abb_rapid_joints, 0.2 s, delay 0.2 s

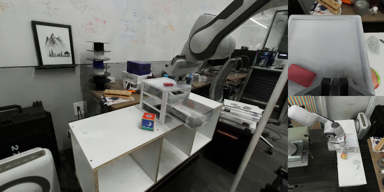R joints 4 22 -7 -115 4 158 42, 673 -30 507, 35 -3 -94, -4 -100 2, 12. Camera 268 534 668, 71 -61 -37, -63 -78 7
MoveAbsJ [4.3,22.4,-6.9,-114.8,3.8,157.5,42.1], vmax, fine, tool0;
g_MoveTo 11.8;

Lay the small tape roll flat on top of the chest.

MoveAbsJ [2.7,24.5,-5.2,-113.1,5.6,159.2,40.6], vmax, fine, tool0;
g_MoveTo 9.8;
